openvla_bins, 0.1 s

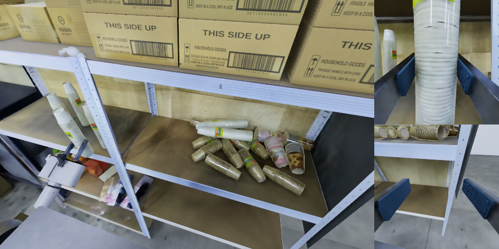R 411 472 547, 14 -40 91, 99 8 -11, 77. L -473 75 787, 28 -87 41, 96 20 -21, 45. Base. Head 17 39. Camera 684, 0 -78 -63

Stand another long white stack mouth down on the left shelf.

128 128 128 128 128 128 207 116 117 143 128 122 121 104 128 128 128 128 128
